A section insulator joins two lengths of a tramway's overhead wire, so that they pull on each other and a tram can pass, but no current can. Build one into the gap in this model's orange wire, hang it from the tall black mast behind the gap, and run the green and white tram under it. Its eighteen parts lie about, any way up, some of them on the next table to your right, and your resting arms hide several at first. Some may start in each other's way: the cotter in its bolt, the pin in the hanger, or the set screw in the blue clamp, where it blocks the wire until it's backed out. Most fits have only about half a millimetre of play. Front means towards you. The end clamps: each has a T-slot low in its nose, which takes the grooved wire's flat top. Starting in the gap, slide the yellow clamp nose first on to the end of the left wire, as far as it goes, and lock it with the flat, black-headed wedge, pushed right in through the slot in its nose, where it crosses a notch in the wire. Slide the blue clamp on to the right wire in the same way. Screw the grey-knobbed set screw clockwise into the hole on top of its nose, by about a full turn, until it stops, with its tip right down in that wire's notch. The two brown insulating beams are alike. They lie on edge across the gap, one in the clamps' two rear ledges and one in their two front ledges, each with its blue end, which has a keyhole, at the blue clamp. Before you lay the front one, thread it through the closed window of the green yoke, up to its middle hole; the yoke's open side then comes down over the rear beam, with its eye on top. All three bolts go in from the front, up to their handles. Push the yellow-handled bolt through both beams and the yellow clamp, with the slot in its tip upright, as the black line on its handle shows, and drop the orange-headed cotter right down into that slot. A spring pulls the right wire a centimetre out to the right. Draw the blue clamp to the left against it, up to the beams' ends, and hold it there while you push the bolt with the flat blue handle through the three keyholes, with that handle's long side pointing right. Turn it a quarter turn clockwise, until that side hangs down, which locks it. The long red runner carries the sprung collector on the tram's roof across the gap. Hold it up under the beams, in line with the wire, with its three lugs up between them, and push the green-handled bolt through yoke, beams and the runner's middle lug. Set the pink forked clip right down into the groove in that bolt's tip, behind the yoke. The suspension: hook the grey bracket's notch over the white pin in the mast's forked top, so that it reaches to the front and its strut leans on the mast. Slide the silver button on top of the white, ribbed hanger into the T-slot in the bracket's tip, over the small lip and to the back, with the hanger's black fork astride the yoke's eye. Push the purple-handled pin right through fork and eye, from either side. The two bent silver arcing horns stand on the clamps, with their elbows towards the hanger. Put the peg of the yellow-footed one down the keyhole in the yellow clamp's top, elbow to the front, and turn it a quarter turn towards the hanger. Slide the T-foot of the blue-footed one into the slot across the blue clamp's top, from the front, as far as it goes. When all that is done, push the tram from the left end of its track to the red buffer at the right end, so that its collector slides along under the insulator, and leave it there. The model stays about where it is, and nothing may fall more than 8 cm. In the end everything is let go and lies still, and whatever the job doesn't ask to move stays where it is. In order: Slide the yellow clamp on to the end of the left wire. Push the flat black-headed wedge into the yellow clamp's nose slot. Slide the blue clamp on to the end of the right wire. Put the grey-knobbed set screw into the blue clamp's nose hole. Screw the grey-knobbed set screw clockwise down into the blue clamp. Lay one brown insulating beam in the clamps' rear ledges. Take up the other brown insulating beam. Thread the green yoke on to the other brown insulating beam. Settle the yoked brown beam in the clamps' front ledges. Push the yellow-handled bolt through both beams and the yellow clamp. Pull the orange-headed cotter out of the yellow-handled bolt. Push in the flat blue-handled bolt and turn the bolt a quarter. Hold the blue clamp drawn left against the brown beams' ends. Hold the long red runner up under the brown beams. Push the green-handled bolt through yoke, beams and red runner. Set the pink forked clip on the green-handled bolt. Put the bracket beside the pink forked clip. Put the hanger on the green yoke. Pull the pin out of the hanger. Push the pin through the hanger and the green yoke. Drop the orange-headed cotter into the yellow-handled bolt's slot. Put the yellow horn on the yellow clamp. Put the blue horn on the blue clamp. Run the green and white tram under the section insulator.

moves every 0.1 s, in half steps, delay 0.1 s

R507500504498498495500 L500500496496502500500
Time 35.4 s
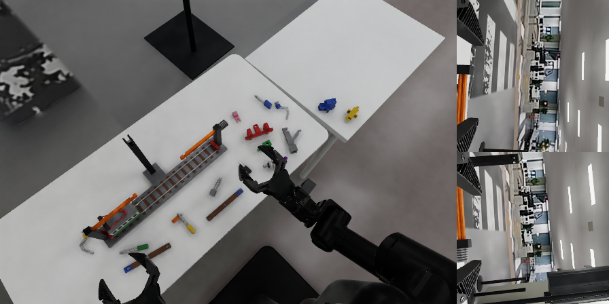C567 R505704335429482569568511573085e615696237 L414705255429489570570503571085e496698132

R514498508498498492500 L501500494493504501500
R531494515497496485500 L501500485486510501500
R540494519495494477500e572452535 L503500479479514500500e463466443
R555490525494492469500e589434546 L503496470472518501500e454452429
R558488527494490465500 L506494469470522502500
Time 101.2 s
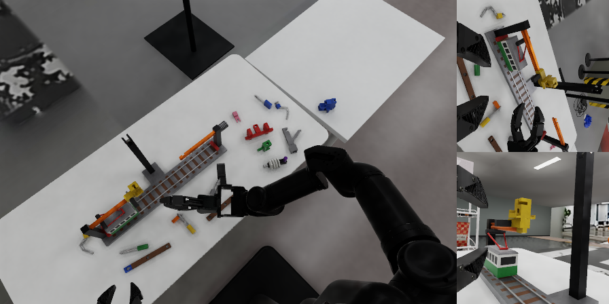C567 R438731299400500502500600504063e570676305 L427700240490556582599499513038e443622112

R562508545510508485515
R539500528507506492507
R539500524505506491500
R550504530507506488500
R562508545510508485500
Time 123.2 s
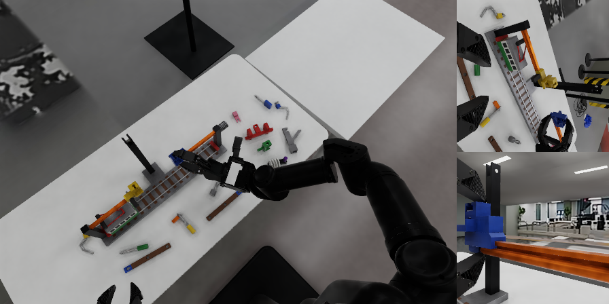C567 R445725338405500532500600500068e577676306 L427700240490556582599499513038e443622112

R498500499500500500511
R500500500500500500509
R499500497500500500505
hold
hold
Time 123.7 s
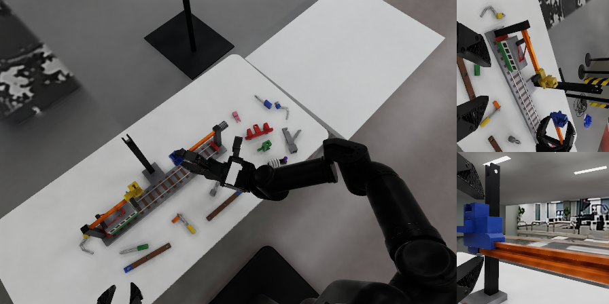C567 R445725338405500532500600500077e578675306 L427700240490556582599499513038e443622112

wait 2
R507500495
R517500494
R524502493
R524502493
R520502493
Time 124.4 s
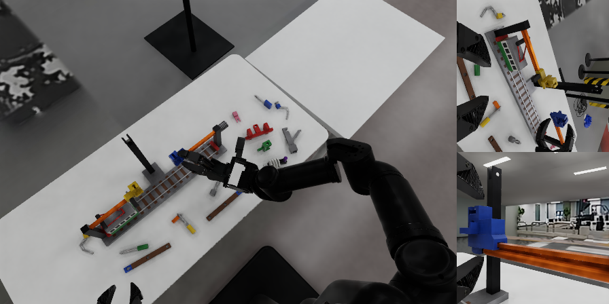C567 R448724337405500532500600500077e580675306 L427700240490556582599499513038e443622112

R517504494
R513504493
R513504493
R516502493
R517502494
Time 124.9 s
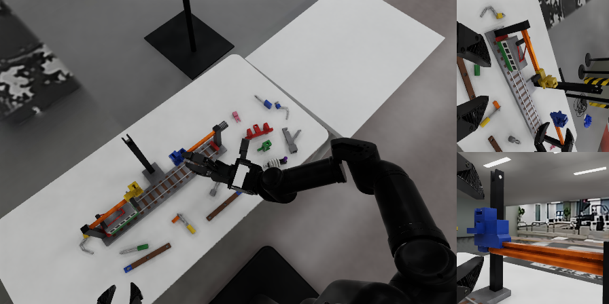C567 R451724336405500532500600500077e583674306 L427700240490556582599499513038e443622112

R511504497
R504504497
hold
hold
hold
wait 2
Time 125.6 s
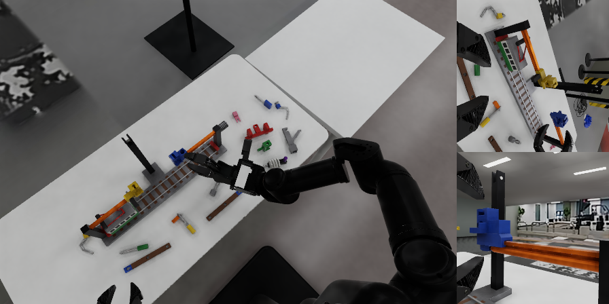C567 R453724335405500532500600500077e585674307 L427700240490556582599499513038e443622112

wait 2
R511492497
R519484494
R534474489
R543466485
R537470486
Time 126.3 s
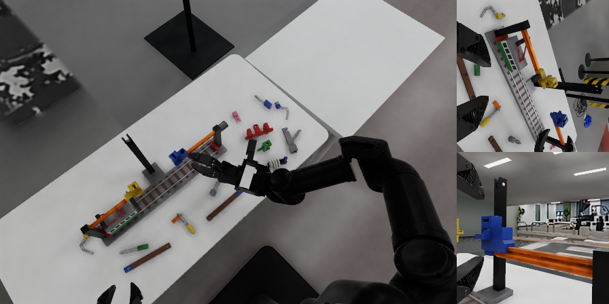C567 R458721334405500532500600500077e590672307 L427700240490556582599499513038e443622112

R527476488
R513486493
R505494498
hold
hold
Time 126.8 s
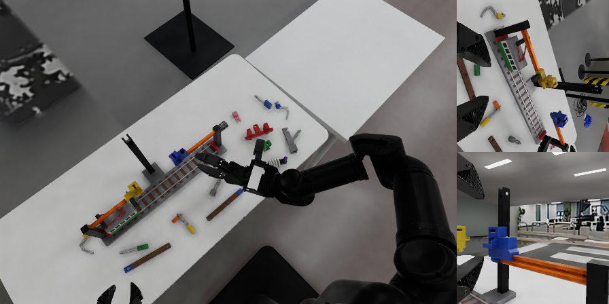C567 R463717332405500532500600500077e596668308 L427700240490556582599499513038e443622112

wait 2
R497504501499500497500e497500501
R492516498496502491500e495498502
R485530494491502484500e488498505
R479544484486500476500e480496507
R480556478485500469500e476494510
